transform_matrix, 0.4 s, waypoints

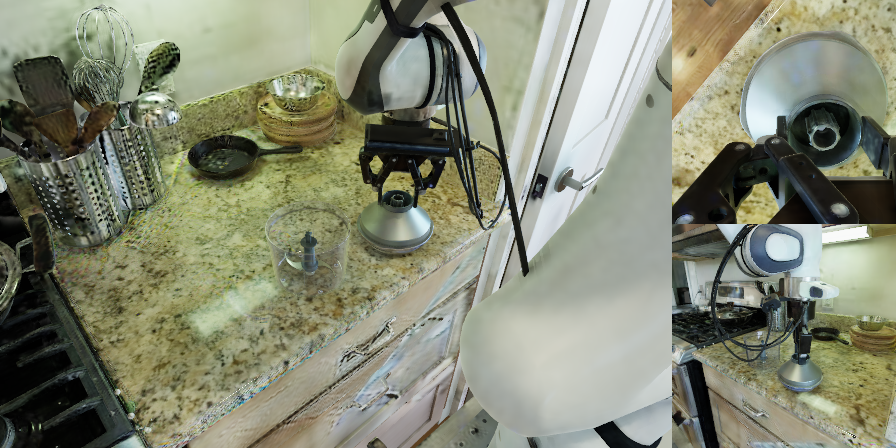R 415 -183 88, 0 1 -100, 70 71 0, 56. Camera -53 316 580, 62 -48 -63, -61 -79 0
matrix: -0.711 0.703 -0.002 0.415 0.703 0.711 0.006 -0.183 0.006 0.003 -1.000 0.088; gripper: 0.056

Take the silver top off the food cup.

matrix: -0.708 0.706 -0.006 0.419 0.706 0.708 0.001 -0.188 0.005 -0.004 -1.000 0.086; gripper: 0.016
